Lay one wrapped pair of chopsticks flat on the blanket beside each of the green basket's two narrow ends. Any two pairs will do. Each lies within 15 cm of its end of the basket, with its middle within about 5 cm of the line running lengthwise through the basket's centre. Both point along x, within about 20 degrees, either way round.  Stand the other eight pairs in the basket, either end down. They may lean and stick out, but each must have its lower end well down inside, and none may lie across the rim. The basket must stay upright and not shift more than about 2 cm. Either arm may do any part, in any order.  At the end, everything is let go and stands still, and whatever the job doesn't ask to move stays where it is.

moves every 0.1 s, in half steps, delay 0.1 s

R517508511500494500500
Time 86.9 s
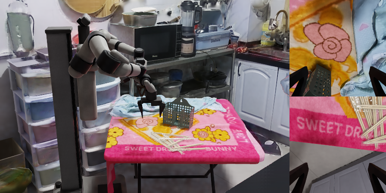C520 R504670644501600497599499511089e458581585 L489670737499600500482500598089e425594787

R529520522500488500500 L497500493
R540526532498474498500 L497500493
R537526536498464498500
R532530531496460499460 L498502498
R532526527496460497460e527506524
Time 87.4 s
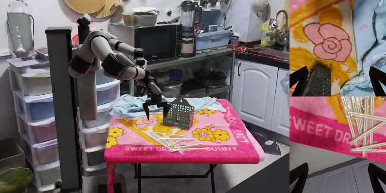C520 R512674649504600496596497529082e463585588 L489670737499600500482500598089e425594787

R530526527496460497460e525504524
R532524527497460495471
R530524527497460495487
R523528524496460499500
R521528521496460499500
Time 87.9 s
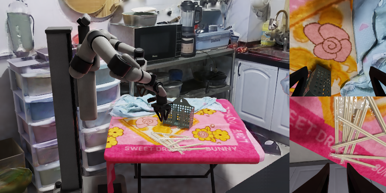C520 R521680655510599495580495560025e469587593 L489670737499600500482500598089e425594787

R521526521496462497500
R519526521496462497500
R521526519496460497500
R519524519498460498500
R519524521499460496500
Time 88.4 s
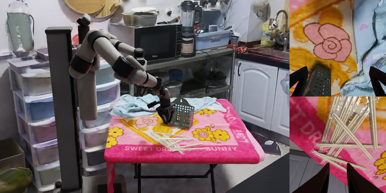C520 R527686659514599495555496583025e473590597 L489670737499600500482500598089e425594787

R515524518497460495500
R513524518496460497500
R513522518498460498500
R513520518498462498500
R510520516498462498500
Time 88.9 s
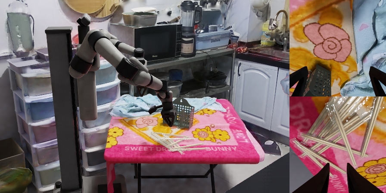C520 R532690662520598498523497597025e476593601 L489670737499600500482500598089e425594787

R508520515498460498500
R508520513498466498500
R508516513498474498500
R504514513498480500500
R499514508500490502500
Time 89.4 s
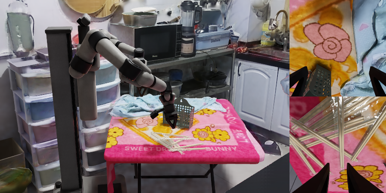C520 R535694664523597501495500600025e479595605 L489670737499600500482500598089e425594787

R495516505
R493516503
R495516503
R495516503
R497512504
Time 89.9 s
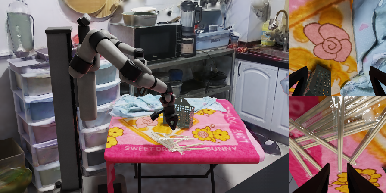C520 R535696664522598502493500600025e480597607 L489670737499600500482500598089e425594787

R495508503
R497504504
R497504504
R497504504
R497504504
R498504502
hold
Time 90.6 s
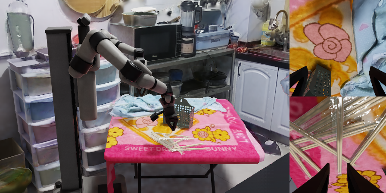C520 R534697665522598502493499600025e480598607 L489670737499600500482500598089e425594787

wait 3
R498524502
R497542504
R493548507500498500500
R495528507
R499520506
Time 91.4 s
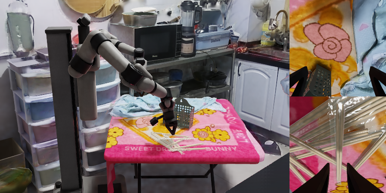C520 R534704665522598502491500600025e481602609 L489670737499600500482500598089e425594787

R502520500
R498524500
R498518502
R500514502
R502512502
